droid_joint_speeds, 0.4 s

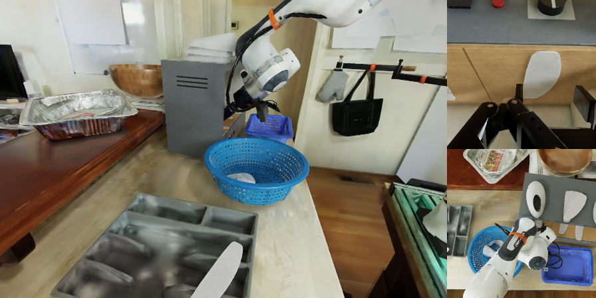R joints 3 29 -10 -107 97 165 -103, 736 -113 127, 71 12 -70, -14 99 2, 56. Camera 403 608 401, 35 -83 -44, -92 -40 4

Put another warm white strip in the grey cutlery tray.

[0.00, 0.05, 0.00, 0.03, 0.05, 0.00, -0.05, 0.35]
